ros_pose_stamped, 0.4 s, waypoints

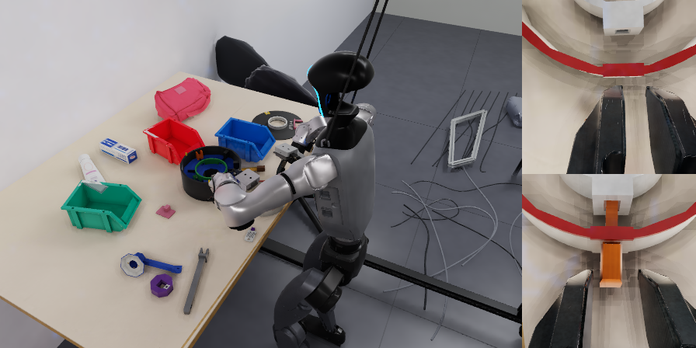R 187 -68 19, 10 70 -70, 99 -13 1, 22. L 206 100 28, -10 -50 -86, -98 21 0, 12. Camera -285 827 881, 40 -66 -64, -85 -52 0
right_pose: {position: {x: 0.1874, y: -0.0681, z: 0.0188}, orientation: {x: -0.693, y: -0.609, z: -0.291, w: 0.252}}
right_gripper: {position: 0.0221}
left_pose: {position: {x: 0.2058, y: 0.1005, z: 0.0279}, orientation: {x: 0.604, y: -0.751, z: 0.168, w: 0.205}}
left_gripper: {position: 0.0118}

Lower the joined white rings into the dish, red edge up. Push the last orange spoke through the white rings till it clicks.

right_pose: {position: {x: 0.1976, y: -0.0560, z: 0.0538}, orientation: {x: -0.617, y: -0.683, z: -0.266, w: 0.287}}
right_gripper: {position: 0.0815}
left_pose: {position: {x: 0.2124, y: 0.1280, z: 0.0479}, orientation: {x: 0.657, y: -0.707, z: 0.179, w: 0.192}}
left_gripper: {position: 0.0421}
